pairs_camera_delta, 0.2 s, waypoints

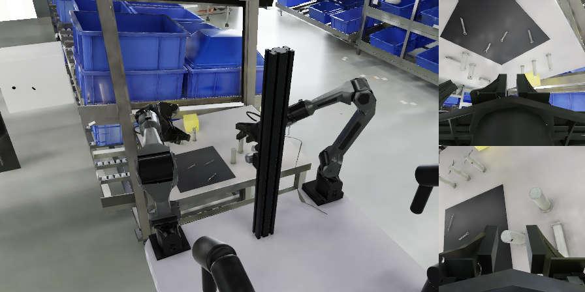R 95 -30 1388, -53 29 80, 85 27 46, 30. L -158 -21 1279, 24 30 92, -93 -20 30, 15. Camera 870, 0 -83 -56

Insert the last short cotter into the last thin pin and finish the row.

R: position x=+26 y=+28 z=+34 rotation rx=+11.6 ry=+4.2 rz=-18.8 grip=+1 | L: position x=+0 y=+0 z=+0 grip=+1
